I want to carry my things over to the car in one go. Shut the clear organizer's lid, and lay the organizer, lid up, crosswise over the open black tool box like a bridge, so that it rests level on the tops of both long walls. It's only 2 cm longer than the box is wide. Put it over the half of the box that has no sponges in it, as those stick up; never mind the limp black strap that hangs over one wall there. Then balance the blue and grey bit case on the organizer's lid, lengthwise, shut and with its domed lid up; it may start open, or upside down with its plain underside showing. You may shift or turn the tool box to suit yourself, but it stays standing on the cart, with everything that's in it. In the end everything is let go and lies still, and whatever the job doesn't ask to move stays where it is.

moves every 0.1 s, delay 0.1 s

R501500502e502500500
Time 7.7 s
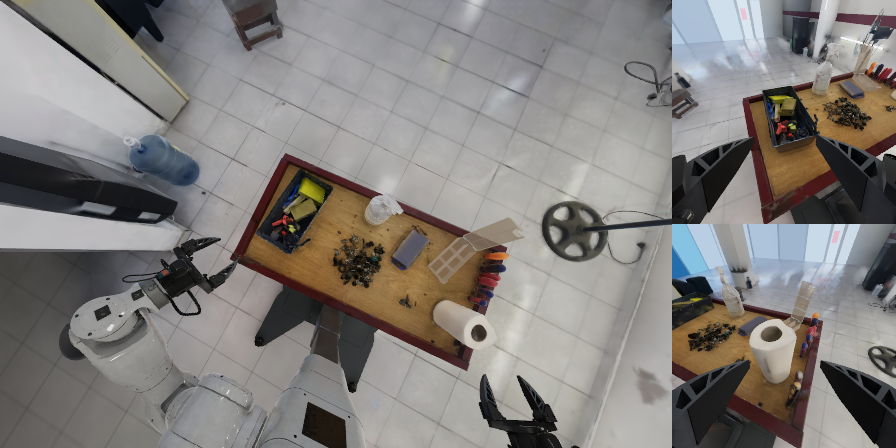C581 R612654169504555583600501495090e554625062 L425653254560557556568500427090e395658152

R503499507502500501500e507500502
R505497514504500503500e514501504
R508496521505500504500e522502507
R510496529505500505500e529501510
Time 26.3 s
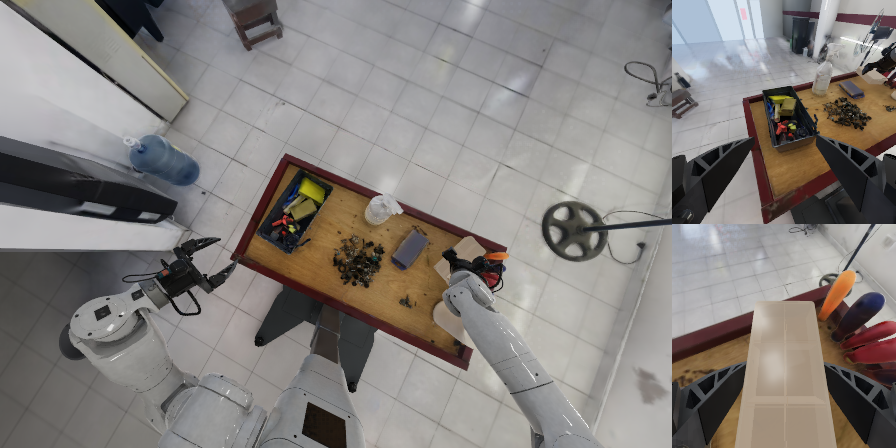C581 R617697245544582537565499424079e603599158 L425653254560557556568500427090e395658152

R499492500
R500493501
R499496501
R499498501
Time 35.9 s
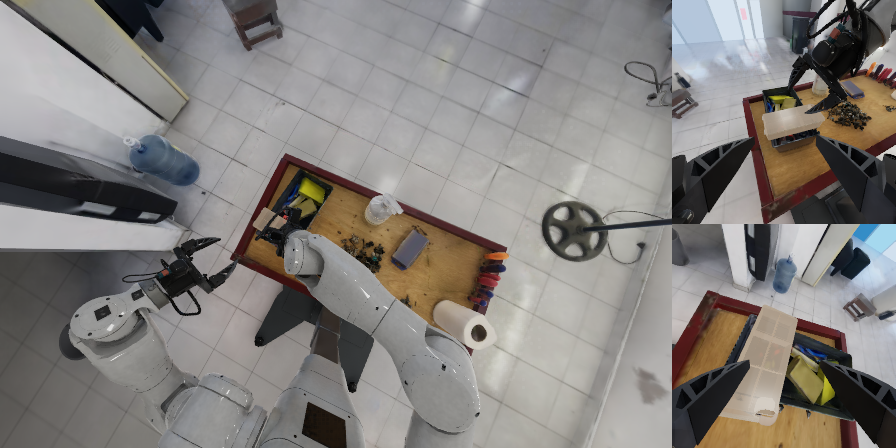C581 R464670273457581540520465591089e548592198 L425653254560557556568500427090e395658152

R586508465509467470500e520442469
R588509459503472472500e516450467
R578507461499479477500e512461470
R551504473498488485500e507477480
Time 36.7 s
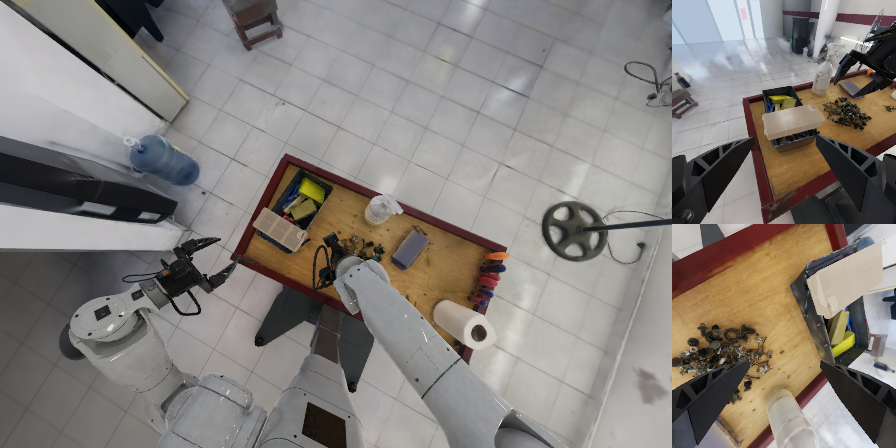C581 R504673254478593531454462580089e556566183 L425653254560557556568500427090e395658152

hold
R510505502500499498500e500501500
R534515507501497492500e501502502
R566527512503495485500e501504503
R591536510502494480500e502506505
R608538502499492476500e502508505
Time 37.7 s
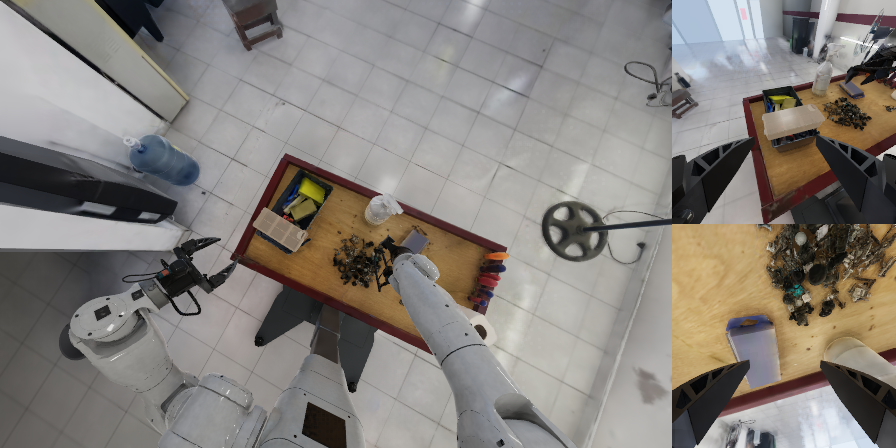C581 R565692254516595528427493568089e558569186 L425653254560557556568500427090e395658152

R522504495498499495500e500502502
R504501500
hold
hold
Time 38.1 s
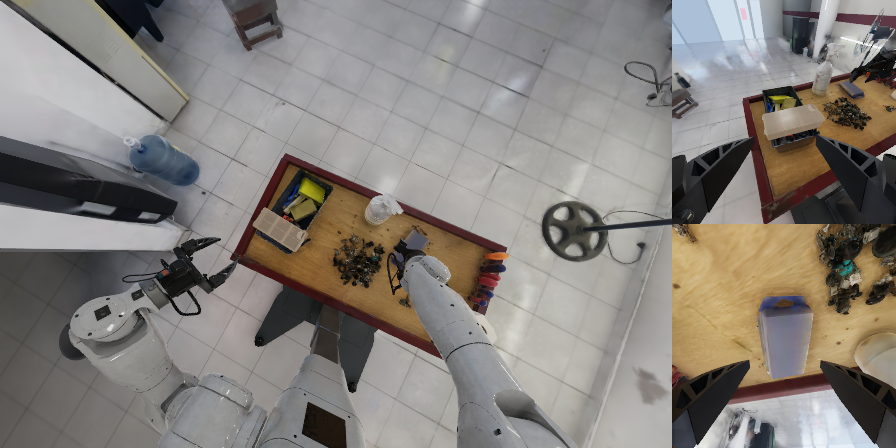C581 R574693252523594526425500566089e558570186 L425653254560557556568500427090e395658152

hold
R500504500
R500506500
R499511500500499500500
R499513501
R500510500
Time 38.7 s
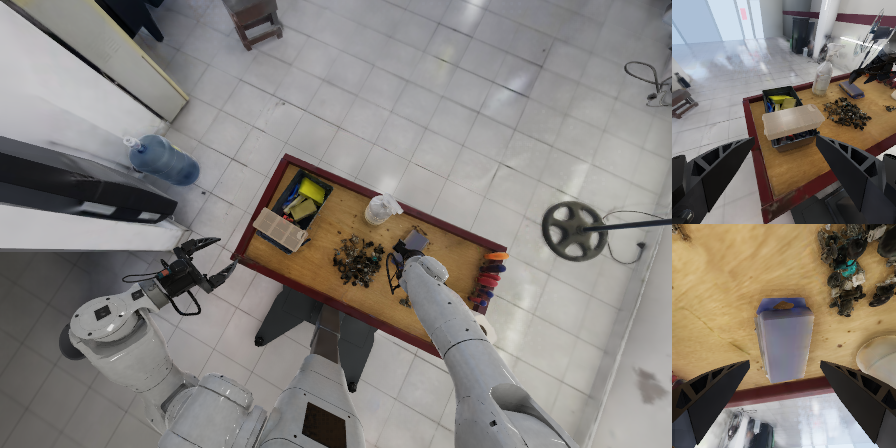C581 R574696252522594526425500566089e558572187 L425653254560557556568500427090e395658152

R500509501
R500512502500499500500
R500510500
R501509500
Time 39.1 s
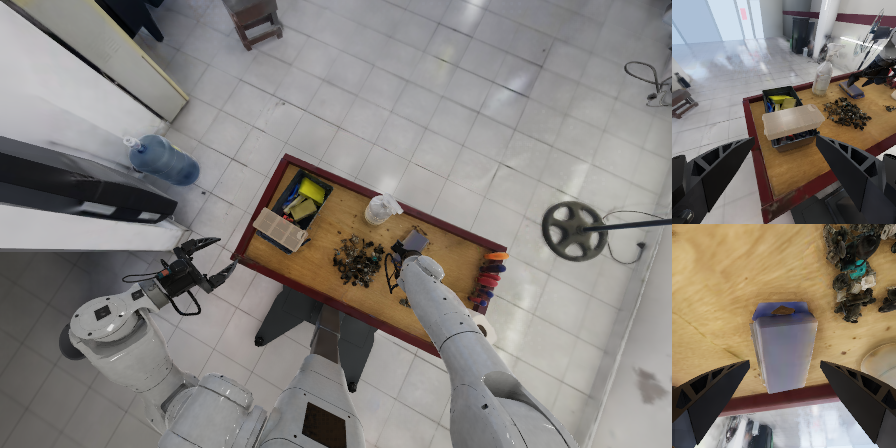C581 R573700252522594526424500566089e558575189 L425653254560557556568500427090e395658152

R500512501
R500510500
R500510500
R501512502
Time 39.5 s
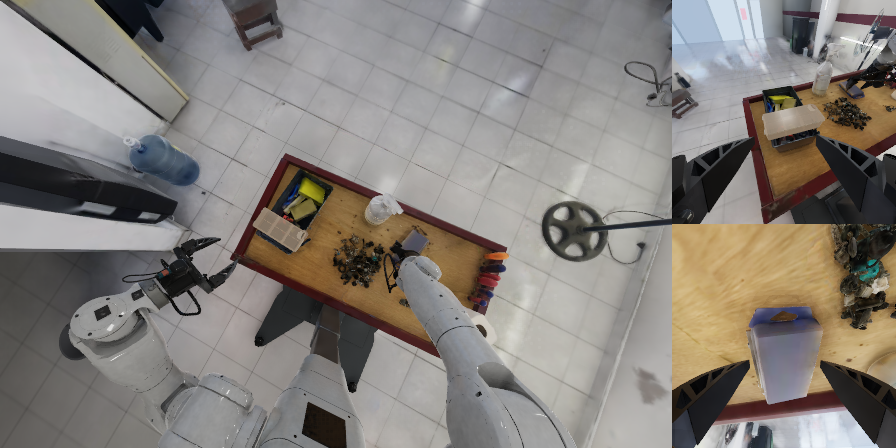C581 R574704252522594526424500565089e559578191 L425653254560557556568500427090e395658152

R500510500
R500508500
R500509501
R500509500
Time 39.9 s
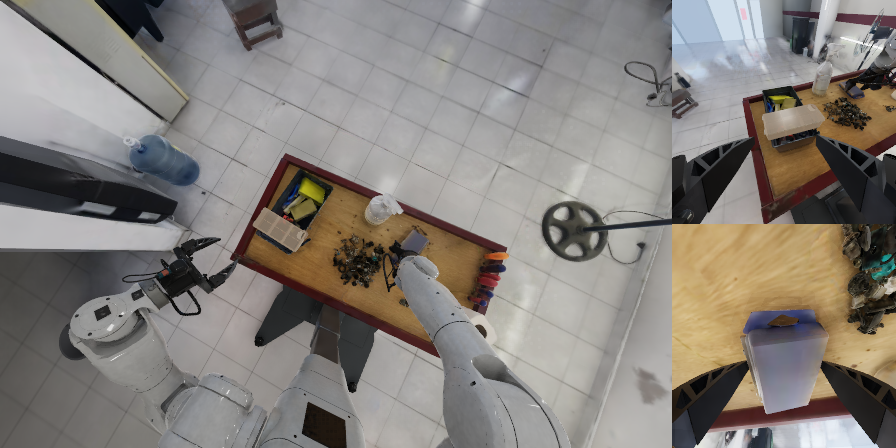C581 R574708252522594526424500565089e559580192 L425653254560557556568500427090e395658152

R501506501
R501503501500499499475
R500501501500499499475
R500501501500500500485
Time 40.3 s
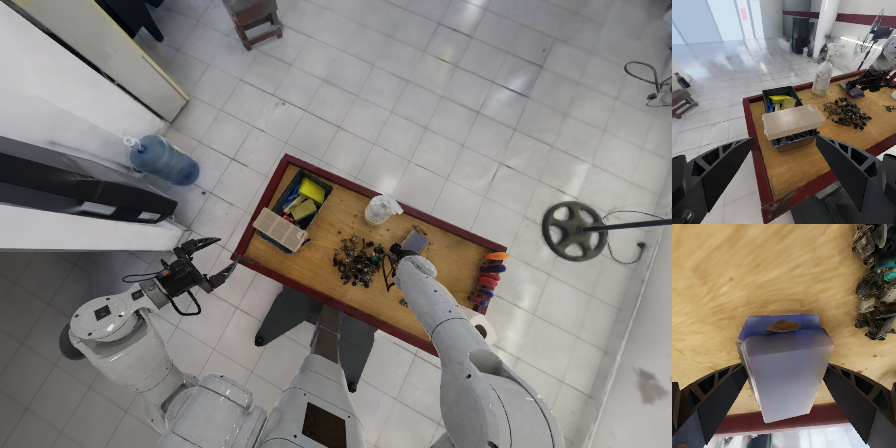C581 R574710252522594526424500565079e559582193 L425653254560557556568500427090e395658152

R500501500500500500486
R500500500500500500486
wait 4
R500498500
R500495500
R500490500
R500485502
R500483502
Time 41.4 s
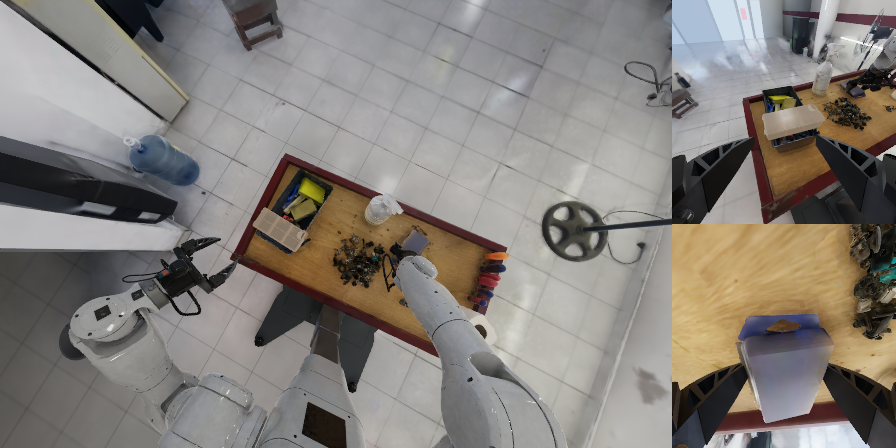C581 R574708252522594525424501565079e559581192 L425653254560557556568500427090e395658152

R500483502
R500483502
R500483502
R500486502
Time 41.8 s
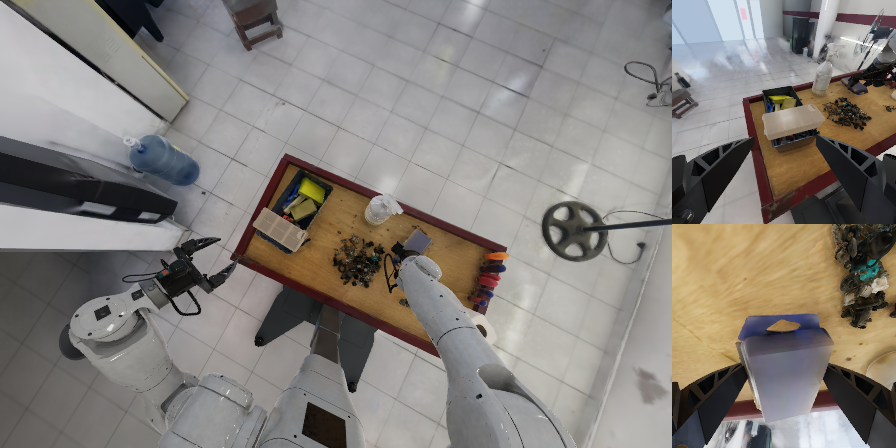C581 R574702252522594525424501565079e558577190 L425653254560557556568500427090e395658152

R500489502
R500494501
R500496501
R500498501
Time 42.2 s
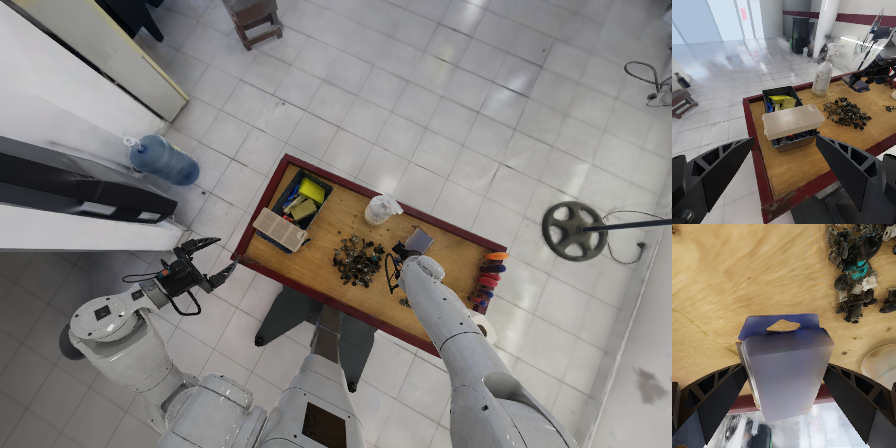C581 R574700252522594525424501565079e558574189 L425653254560557556568500427090e395658152

R500497502
R500498502
R500498502
R500498501
R500498501
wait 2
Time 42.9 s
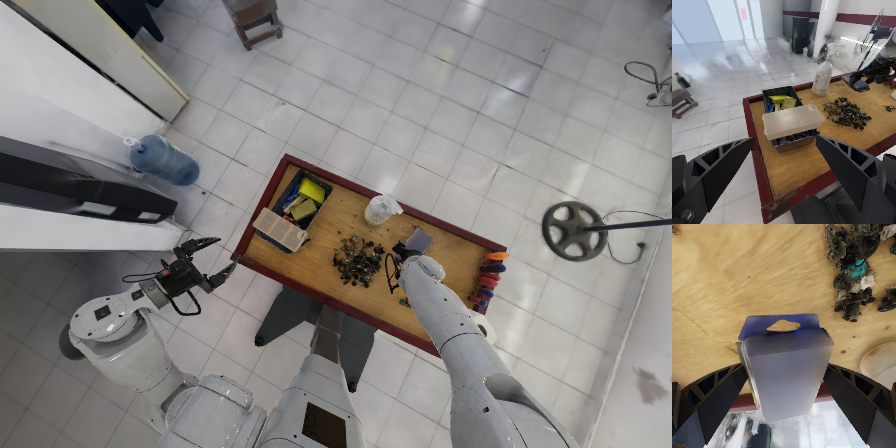C581 R574699252522594526424500565079e558574188 L425653254560557556568500427090e395658152

hold
R495499497499502503490e505499498
R483494491497508511490e516496491
R465483486494514522490e530492482
R447467485492516531490e541491472
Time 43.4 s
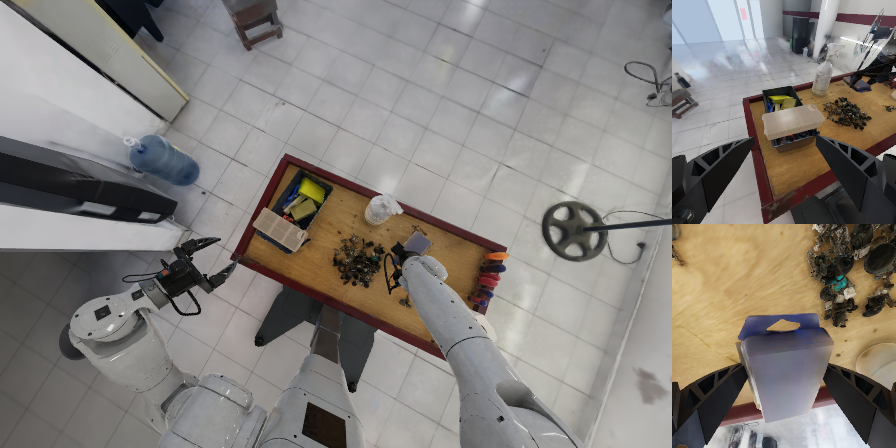C581 R569697249513597520430495571079e563573185 L425653254560557556568500427090e395658152

R434447489493513537490e546492465
R432428494496508539490e545495461
R440418497499503537490e540498461
R456424498502499530490e531501467
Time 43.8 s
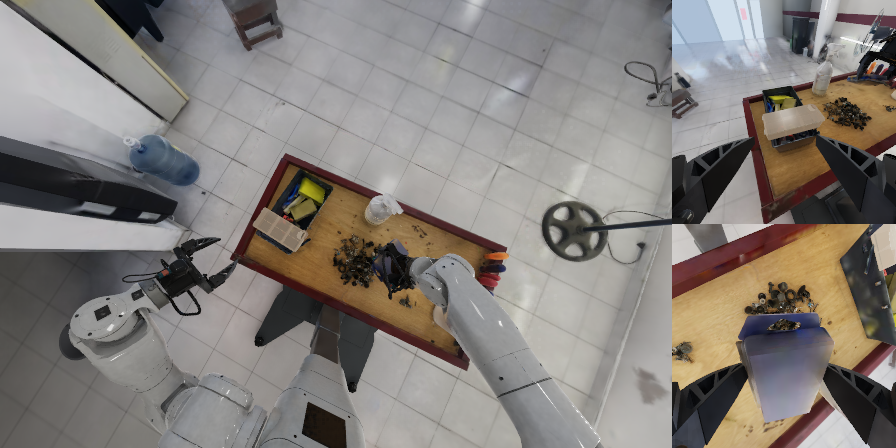C581 R543675244466593511451472583079e579570173 L425653254560557556568500427090e395658152

R475448499503498518490e519501478
R491478500502499507490e507501491
R498495500
hold
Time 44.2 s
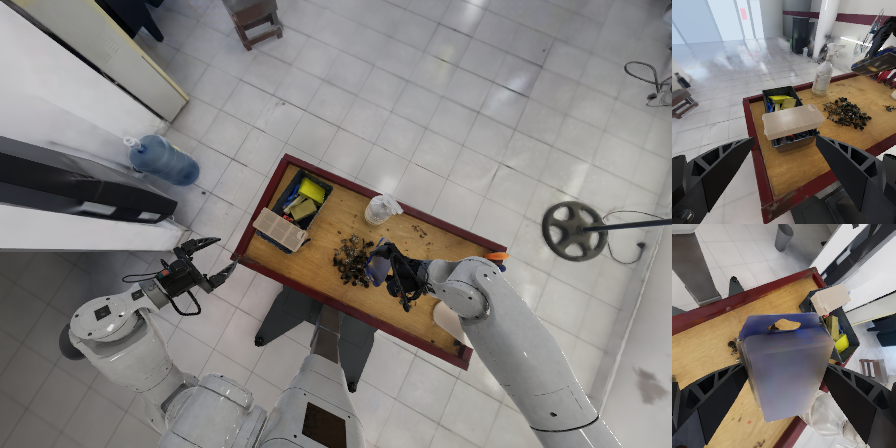C581 R534658243446583513457460581079e586571165 L425653254560557556568500427090e395658152

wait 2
R489499498499501505490e503504500
R461495495497504518490e511516501
R432486491494509533490e521532501
R422471489491513543490e528544498
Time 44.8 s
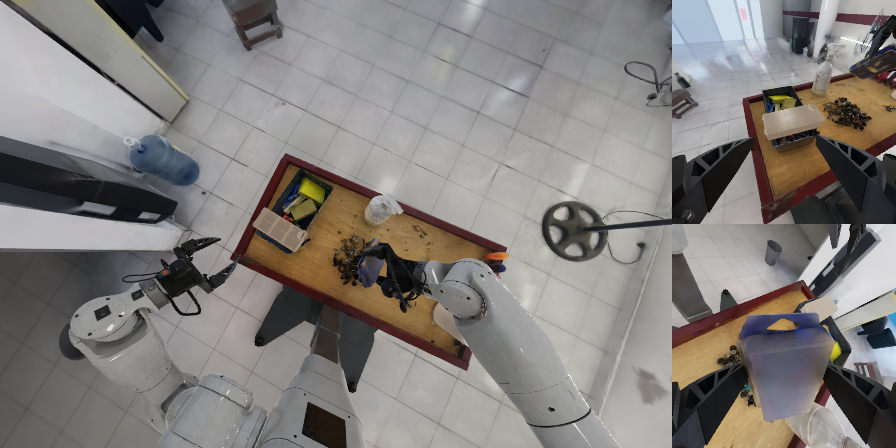C581 R523655243432572514469455584079e589575164 L425653254560557556568500427090e395658152

R431455491488516547490e530551492
R452446497486519546490e527551487
R474448502485519540490e523546483
R491460503487515530490e516537483
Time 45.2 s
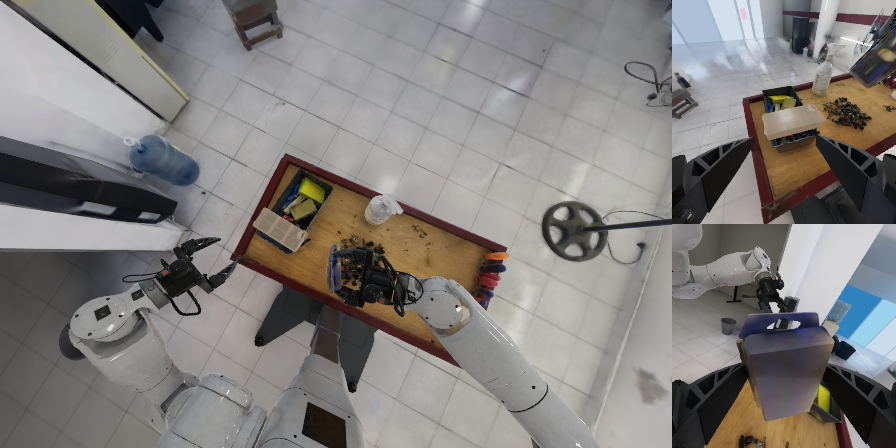C581 R499637242407522528520467592079e600593162 L425653254560557556568500427090e395658152

R499476502492509518490e510523488
R500491500497503507490e504510495
R499498499
hold
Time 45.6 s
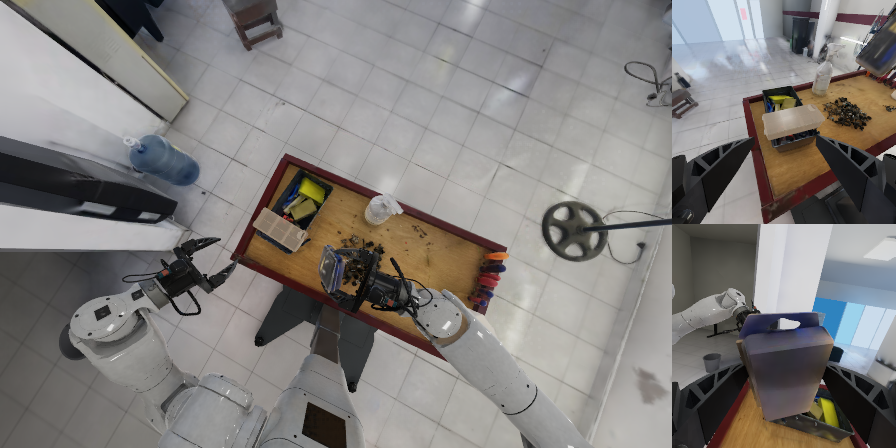C581 R498629243407505537536482592079e604602157 L425653254560557556568500427090e395657152

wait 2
L509498502502504500500e497499505
L533491507506515499500e490497517
L563482510511528497500e481492534
L584474506514537495500e476486548
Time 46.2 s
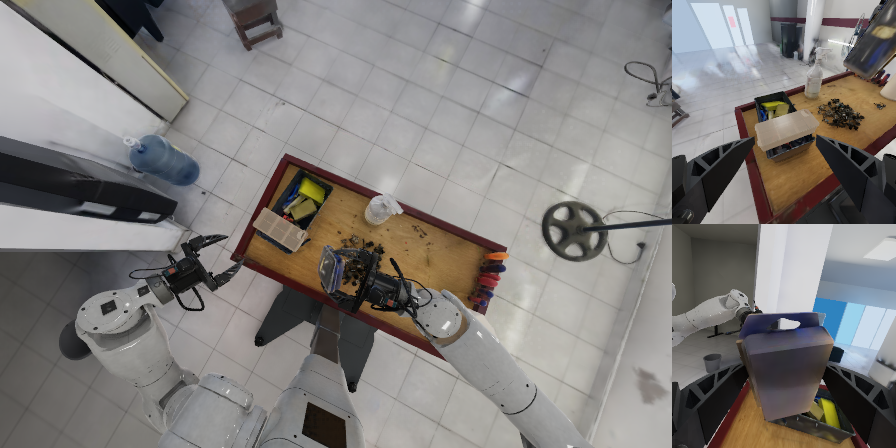C581 R498629242407505537536482592079e604602157 L435651256569553550556504417090e393656157

L594471495515541493500e475479556
L592470484514541491500e477472558
L581473476510537490500e481467556
L563479475505529491500e486467548
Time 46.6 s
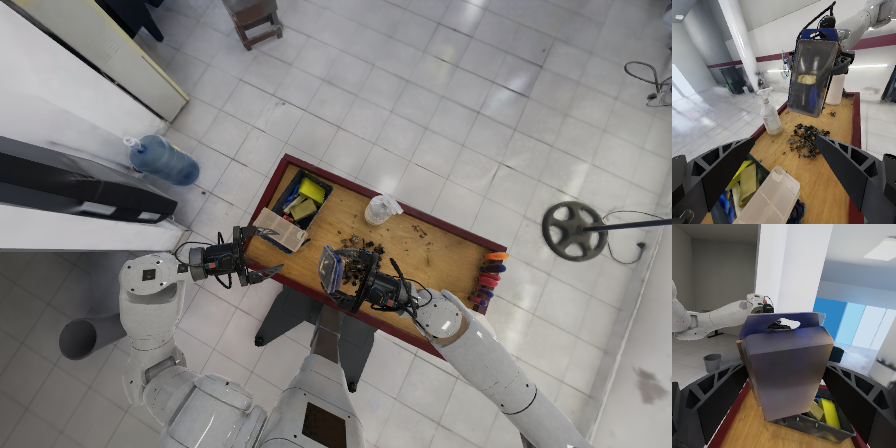C581 R498629242407505537536482592079e604602157 L471639252593535512506520402090e384648176

L544485479502520493500e491471536
L525492488501512495500e495481522
L509498496500505498500e498491509
hold
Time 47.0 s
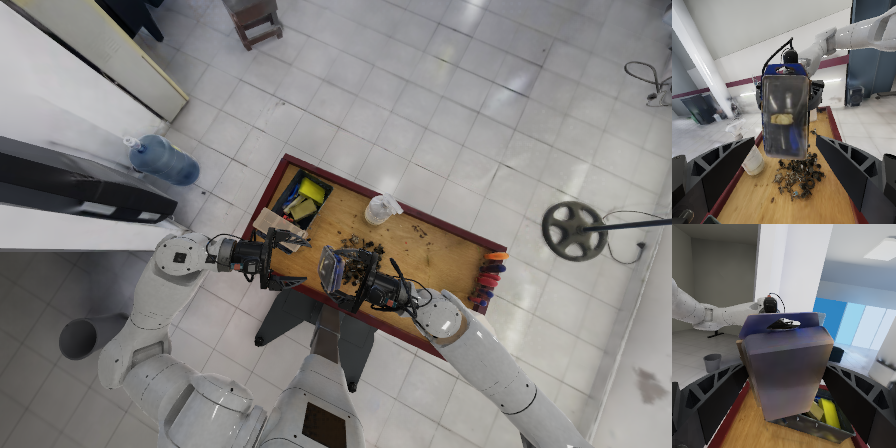C581 R498629242407505537536482592079e604602157 L487633245596525489483524404090e380639189

hold
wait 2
L503500500
L505501500
L509502498500500501500
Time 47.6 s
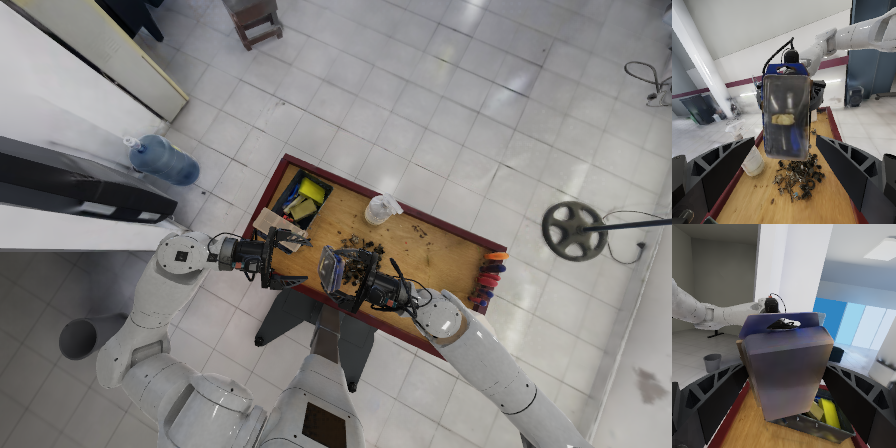C581 R498629242407505537536482592079e604602157 L488633245596525489483524404090e380638190

L512502497
L510501497
L509501497
L509502498
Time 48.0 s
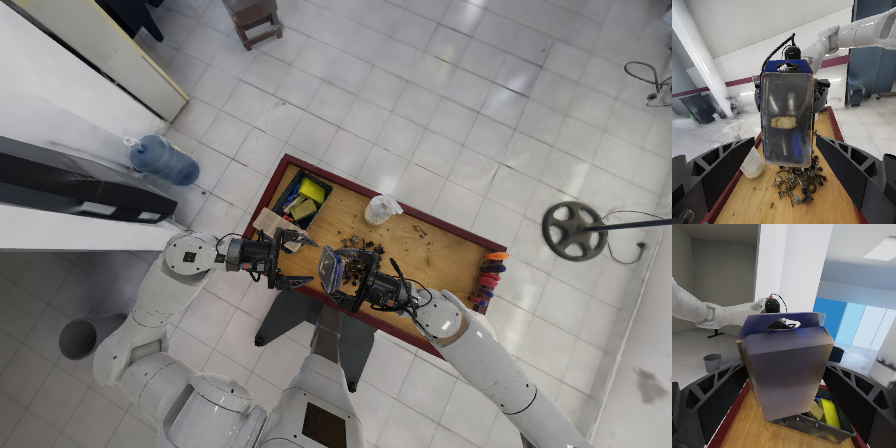C581 R498629242407505537536482592079e604602157 L491634245596526489483523404090e380636192

L509502497
L506501498
L506501498
L507501498
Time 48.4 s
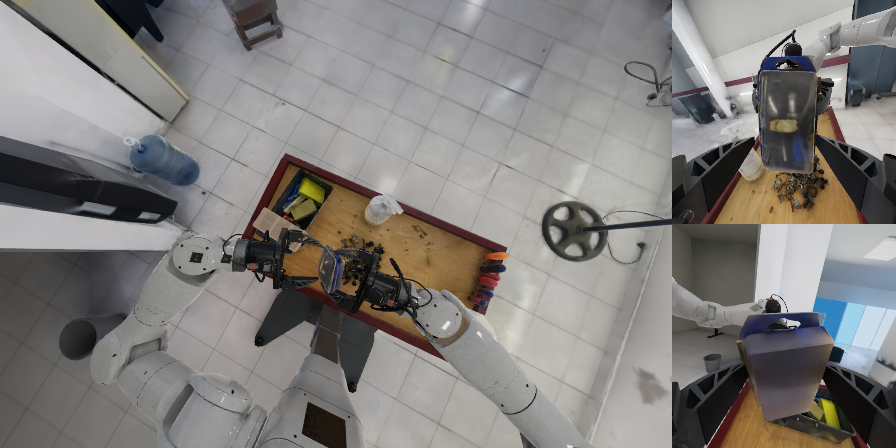C581 R498629242407505537536482592079e604602157 L494635245596526489483523404090e380635193

L507501497
L506501497
L506501498
L505501498
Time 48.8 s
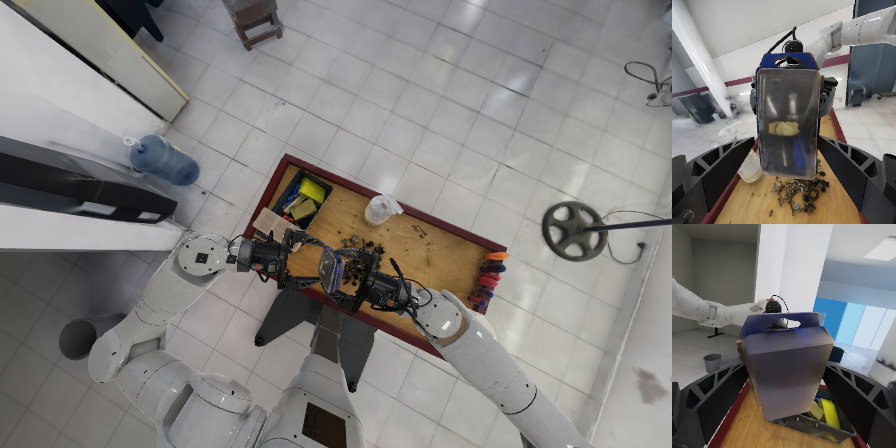C581 R498629242407505537536482592079e604602157 L496636244596526489483523404090e380634194

L505500498
L504500498
L504500498
L504501498
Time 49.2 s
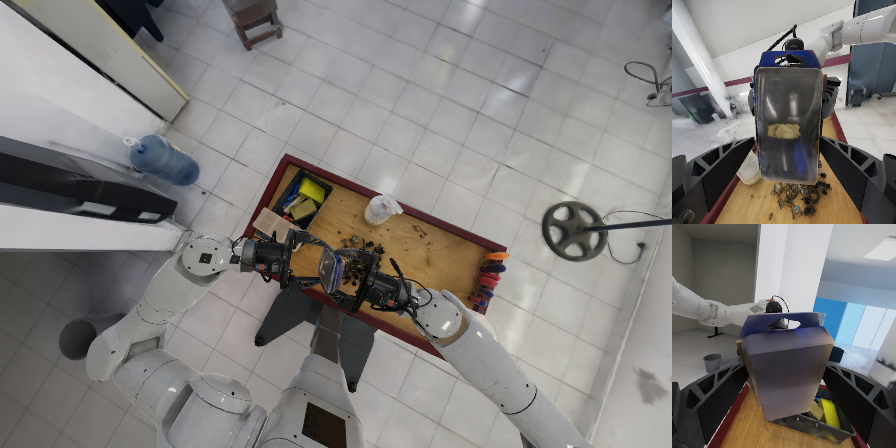C581 R498629242407505537536482592079e604602157 L498636244596526489483523404090e380633196

L504500498
L503500498
L503500498
L503500498
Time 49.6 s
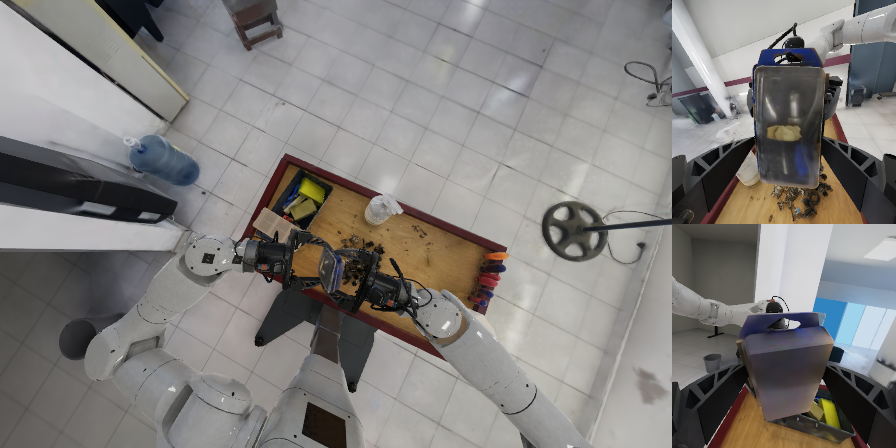C581 R498629242407505537536482592079e604602157 L499636244596526489483523404090e380632196

L503500498
L503500498
L503500498
L503500498
